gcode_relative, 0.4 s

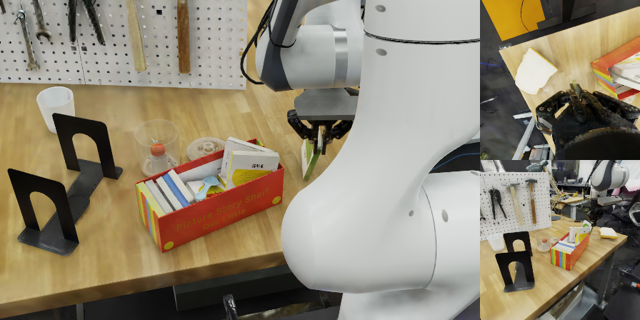R 493 -102 107, 2 -2 -100, 25 97 -2, 12. Camera -344 255 869, 73 -17 -66, -23 -97 0

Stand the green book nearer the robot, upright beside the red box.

G91 G1 X8.3 Y9.5 Z1.7 A-4.8 B4.4 C-0.6 S0.2
